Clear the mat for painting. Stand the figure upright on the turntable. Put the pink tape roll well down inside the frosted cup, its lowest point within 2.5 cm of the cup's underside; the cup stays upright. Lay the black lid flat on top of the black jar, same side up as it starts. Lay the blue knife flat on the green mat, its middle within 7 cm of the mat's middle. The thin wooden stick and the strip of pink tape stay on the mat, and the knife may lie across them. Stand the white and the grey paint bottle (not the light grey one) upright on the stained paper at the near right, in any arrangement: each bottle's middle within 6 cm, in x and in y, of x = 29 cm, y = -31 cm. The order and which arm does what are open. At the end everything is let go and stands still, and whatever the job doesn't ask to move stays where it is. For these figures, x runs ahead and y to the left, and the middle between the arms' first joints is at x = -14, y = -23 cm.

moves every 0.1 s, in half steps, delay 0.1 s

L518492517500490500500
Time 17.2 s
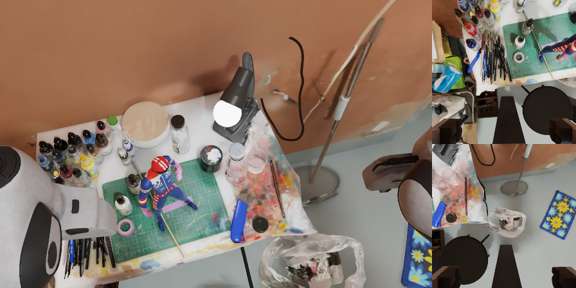C562 R587676323499600503599501512078e603594207 L434682299498600498599502511078e451593189

L537484534500482500500
L569470565500468500494
L586462582500454498494
L598460595500444498500
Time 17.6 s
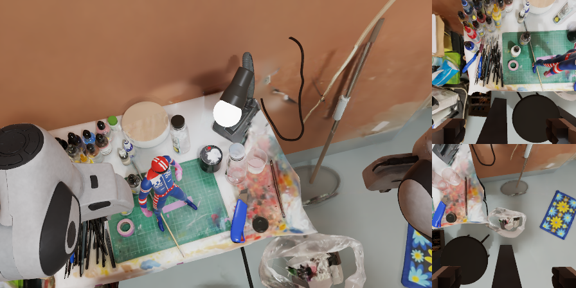C562 R587676323499600503599501512078e603594207 L446676311499600499594501535069e451590197

L600462595500436498500
L595476592500440500495
L590486587500446500495
L565498563500460500495
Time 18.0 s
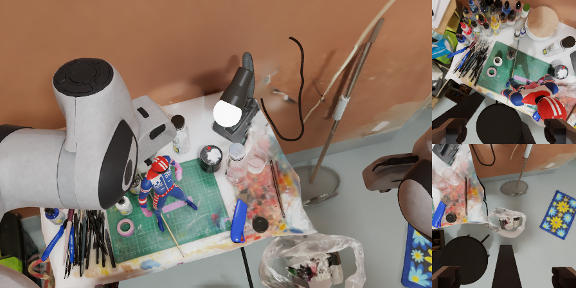C562 R587676323499600503599501512078e603594207 L466671330500600500569500573061e453587213

L544500543500476500500
L516500517500488500500
L505500507
hold
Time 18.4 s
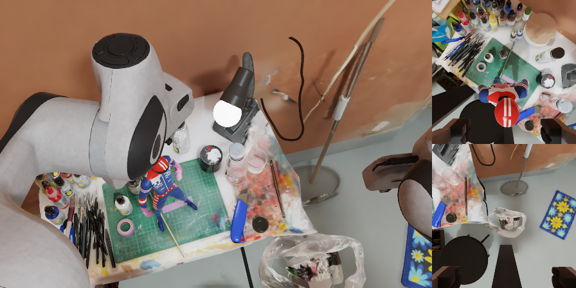C562 R587676323499600503599501512078e603594207 L472671335500600500560500580063e453587221

hold
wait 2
L506524499500500500495
L512548498500500500495
L510564500500500500495
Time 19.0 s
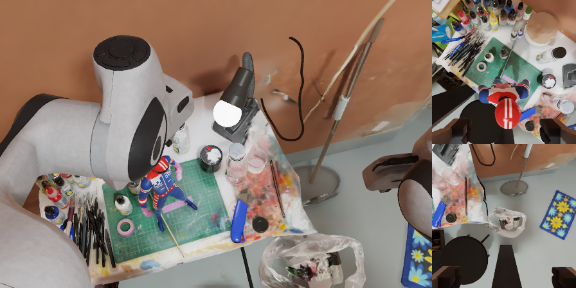C562 R587676323499600503599501512078e603594207 L473675335500600500560500580054e453587222

L504558503
L499534504
L500520502
L500504500502500500462
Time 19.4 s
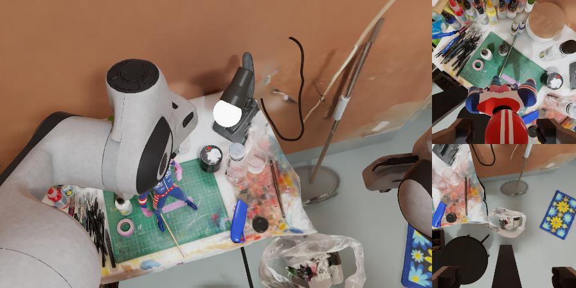C562 R587676323499600503599501512078e603594207 L473684335500600500561500580055e453587226

L500502500502500500462
L500500500500500500478
L500500500500500500491
L500500500500500500491
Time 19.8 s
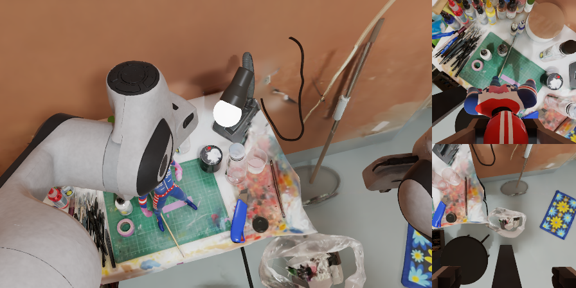C562 R587676323499600503599501512078e603593207 L473684335500600500561500580028e453587226

L500500500500500500491
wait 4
R481518505500502500500 L500478500
R462536510500504500500 L500456502
R428568519498508500500 L484428536500508500490
R411582524498512500500 L469420566500518500490
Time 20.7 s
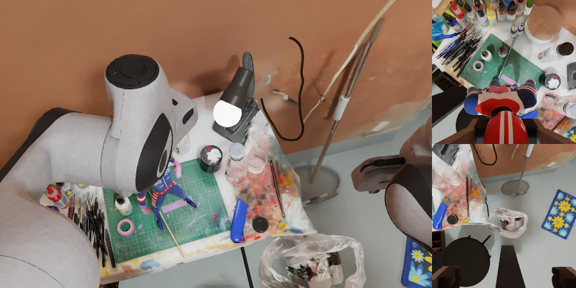C562 R580683325499600502600501508078e601591215 L473676337500600501563499578028e452587227

R400592529500514500495 L452420596498522500490
R398594530500514500495 L454420602498522500490
R398594530498512500500 L455420604498524500490
R396594530498512500500 L455424606498526500490
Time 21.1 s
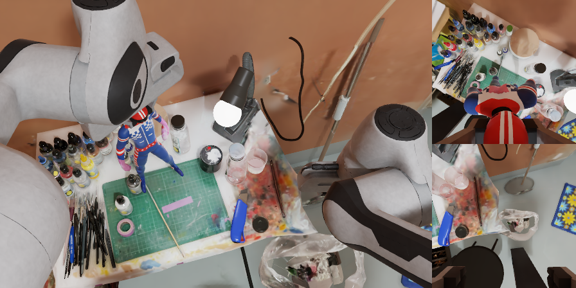C562 R558703330499600501600501499071e595588238 L463660357500600501575500566028e448590240

R398594532500514500496 L447450615498528500490
R400594531500514500500 L443468621500530500490
R400594531498512498500 L448504621498532500490
R398594530498512498500 L458524623498534500490
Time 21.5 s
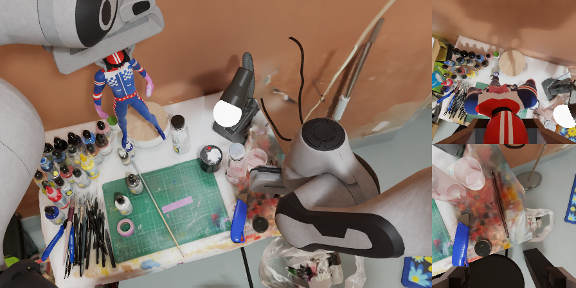C562 R537724335499600500599501489065e585593265 L451654381500600500588500547028e443599261

R402588531500512500500 L485556605500532500490
R410584530500512500500 L505572584500530500490
R438560523500510498500 L512560542500518502490
R457540517500506498500 L504540523502508500490
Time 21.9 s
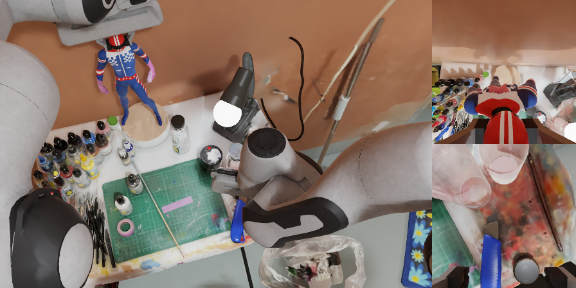C562 R518741340500600499598500480065e576604284 L450669399500600499596500528028e440612278

R485512508 L497512506
R497504504
L500494500
L500494500
